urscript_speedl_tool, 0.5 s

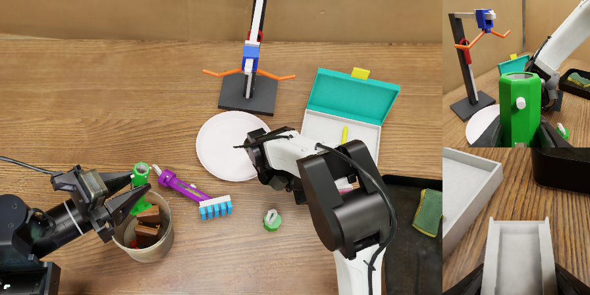R 255 848 348, 79 60 12, 16 -1 -99, 48. L -120 592 242, 83 4 56, 56 3 -83, 24. Camera 867, 1 89 46, 100 -1 0

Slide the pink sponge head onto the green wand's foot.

speedl(in_tool([0.089, 0.013, -0.087, 0.16, 0.03, -0.58]), a=5) # right
rq_move(243) # right
speedl(in_tool([0.010, -0.017, 0.004, -0.03, -0.07, -0.25]), a=5) # left
rq_move(255) # left
